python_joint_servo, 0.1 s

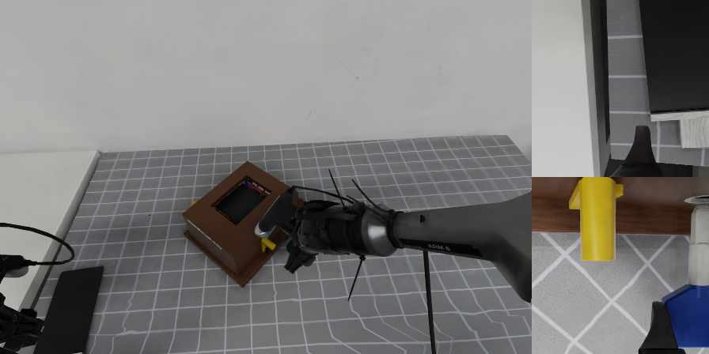R joints 52 112 -66 -35 36 28, 310 -30 55, 40 -1 -92, 71 -63 32, 39. L joints 43 73 -32 7 46 37, 131 448 99, 4 13 -99, -2 -99 -13, 48. Camera 11 38 597, 66 2 -75, 0 -100 -3
right.servo_j([0.904, 1.963, -1.150, -0.617, 0.636, 0.481])
right.gripper.move(0.039)
left.servo_j([0.746, 1.276, -0.550, 0.125, 0.811, 0.650])
left.gripper.move(0.048)

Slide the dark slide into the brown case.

right.gripper.move(0.000)
left.servo_j([0.797, 1.305, -0.459, 0.091, 0.774, 0.620])
